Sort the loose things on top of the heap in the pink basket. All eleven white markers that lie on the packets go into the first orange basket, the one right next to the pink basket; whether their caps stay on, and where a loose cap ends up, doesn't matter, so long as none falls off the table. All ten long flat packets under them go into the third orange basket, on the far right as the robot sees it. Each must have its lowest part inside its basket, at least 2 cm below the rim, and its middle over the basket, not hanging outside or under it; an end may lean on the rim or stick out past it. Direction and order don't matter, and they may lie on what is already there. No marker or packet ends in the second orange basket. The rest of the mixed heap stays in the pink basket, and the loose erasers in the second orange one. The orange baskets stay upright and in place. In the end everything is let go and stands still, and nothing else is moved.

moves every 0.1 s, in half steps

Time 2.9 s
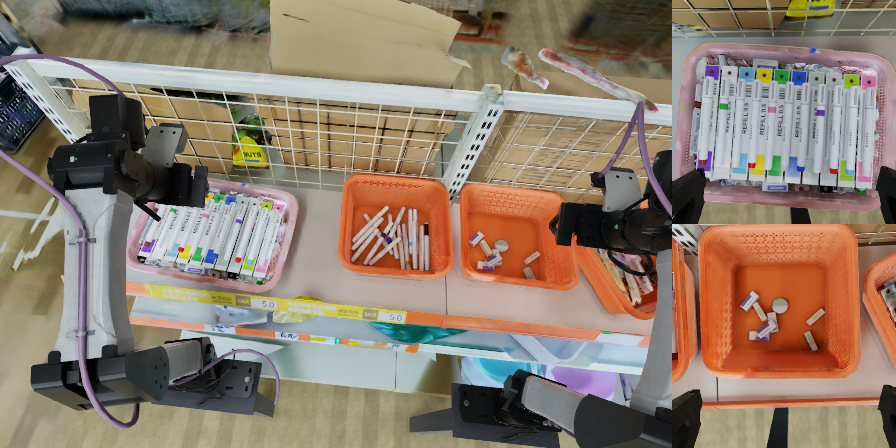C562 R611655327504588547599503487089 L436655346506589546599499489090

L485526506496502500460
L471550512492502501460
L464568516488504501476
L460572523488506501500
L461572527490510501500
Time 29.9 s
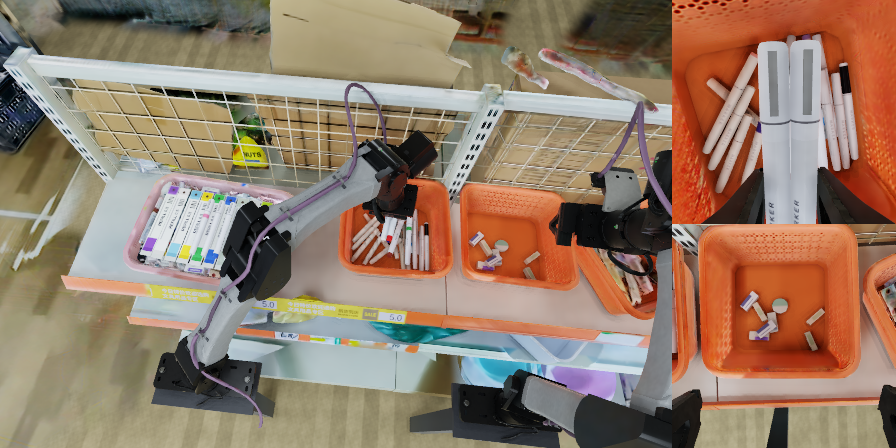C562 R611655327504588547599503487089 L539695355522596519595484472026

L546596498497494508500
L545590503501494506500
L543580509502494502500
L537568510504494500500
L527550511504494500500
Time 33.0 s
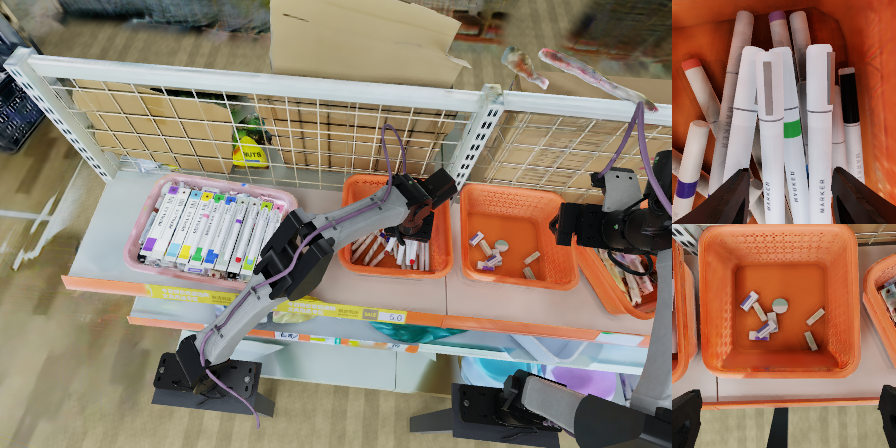C562 R611655327504588547599503487089 L551718355518596520596487475043

hold
hold
L480460500
L460424501500498502500
L442388501
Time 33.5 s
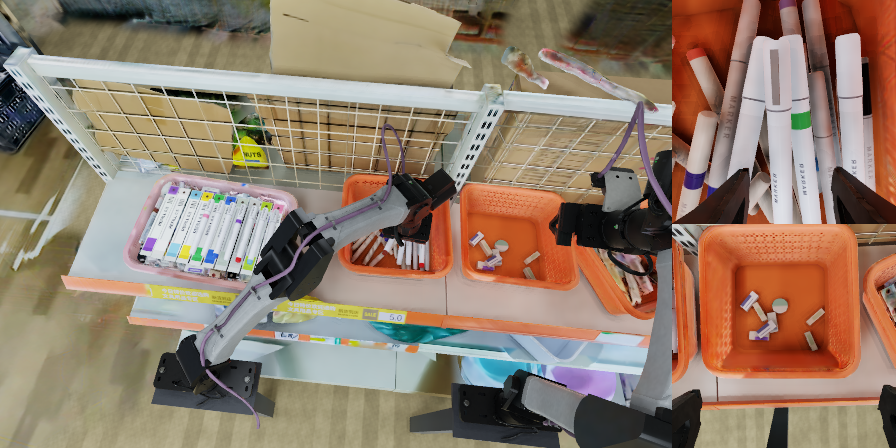C562 R611655327504588547599503487089 L548718354515597518596490475043

L430350506504496500500
L445364509505498495500
L442386505506498497500
L435414498
L417440494500500504500
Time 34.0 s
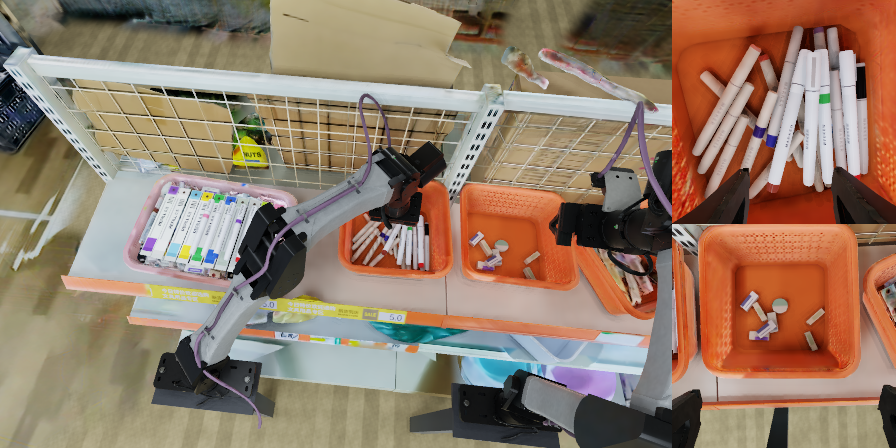C562 R611655327504588547599503487089 L539700355515597519597489478043

L401450494
L399456496504500502500
L405460499508502499500
L416464504509502495500
L418470506509502495500
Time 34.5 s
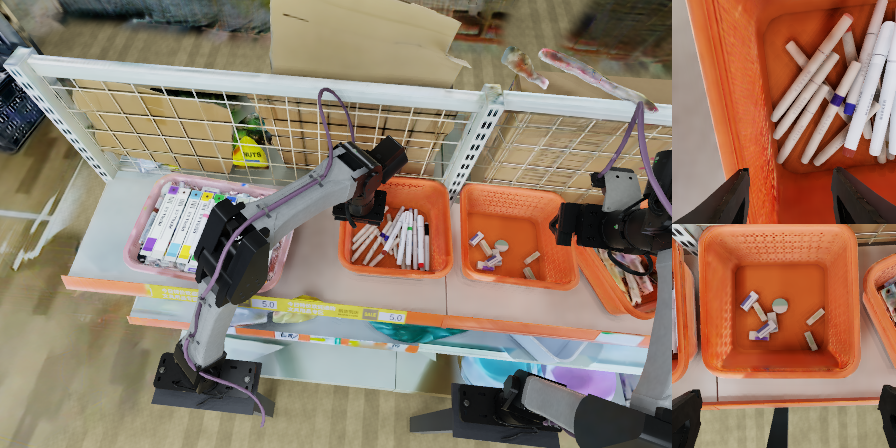C562 R611655327504588547599503487089 L518697354509598517598494481043

L416474506509502495500
L416474504509502495500
L418474502509504495500
L418474502509504495500
L416478502509504495500
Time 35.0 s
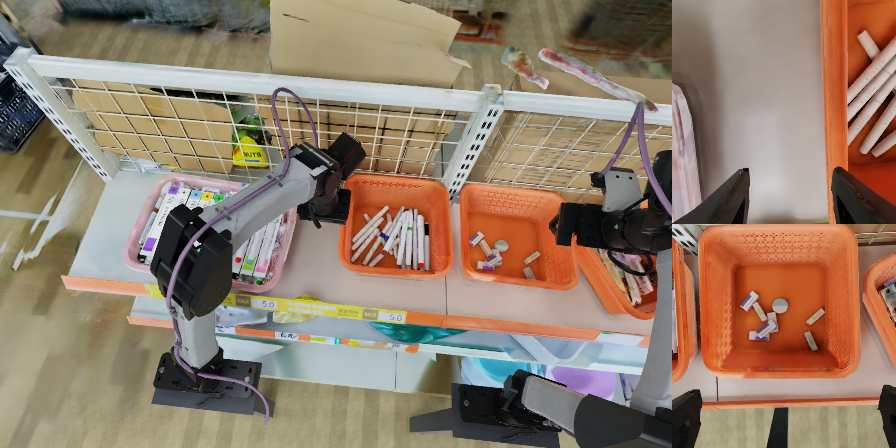C562 R611655327504588547599503487089 L500696354507598518599496484043

L417480500507504495500
L417482498507504495500
L417482498507506495500
L417484496508506497500
L417484496508506497500
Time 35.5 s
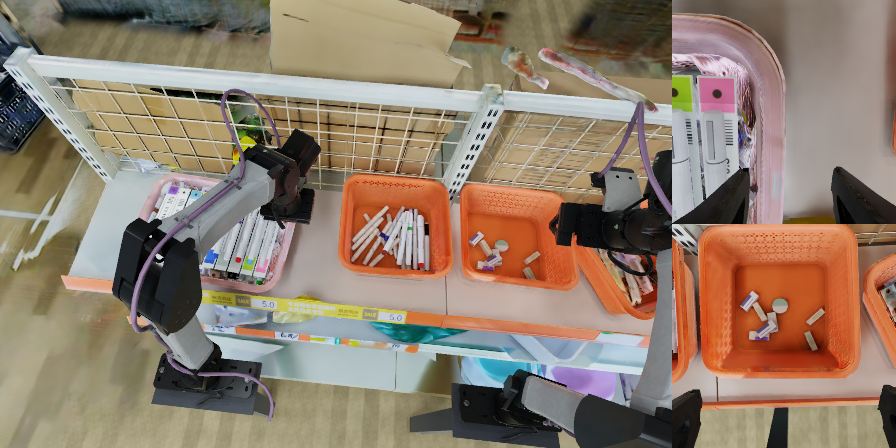C562 R611655327504588547599503487089 L481696354506598519599497486043

L417484496508506497500
L417486496508506497500
L417488496508506499500
L417488494508508499500
L419490494508508499500
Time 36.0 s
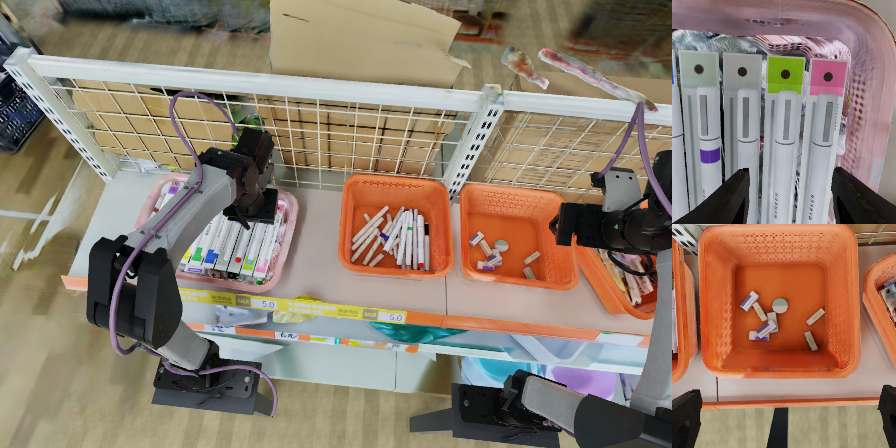C562 R611655327504588547599503487089 L463696353504598519599499489043

L419490494508508499500
L419490494508508499500
L421490496508508499500
L427494495508510499500
L439496495508510499500
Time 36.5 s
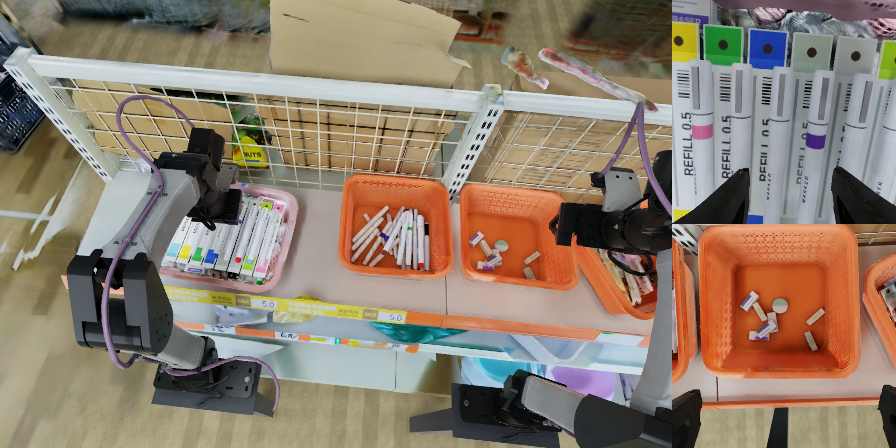C562 R611655327504588547599503487089 L445696353502598519600500491043

L453496494508510499500
L473494497510510497500
L480496498510510497500
L484498500510508497500
L484500500510506497500
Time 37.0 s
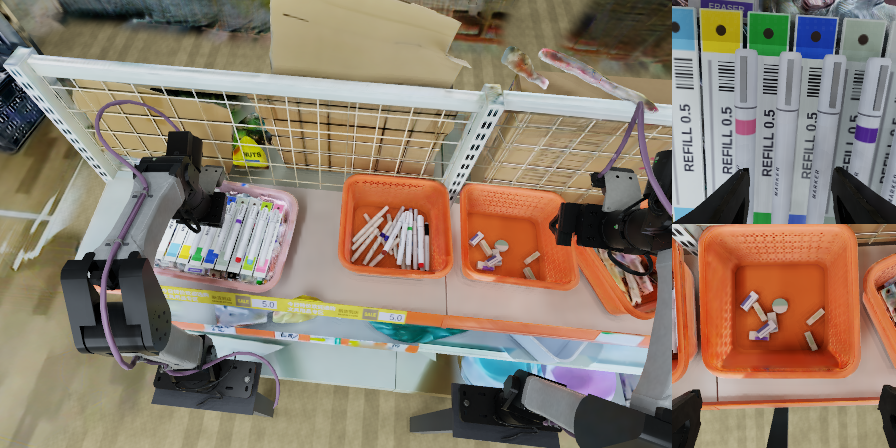C562 R611655327504588547599503487089 L438697352502598519599500489043

L486500500510506497500
L488500499508506497500
L488498499508506497500
L488500501508504497500
L490502499508504497500
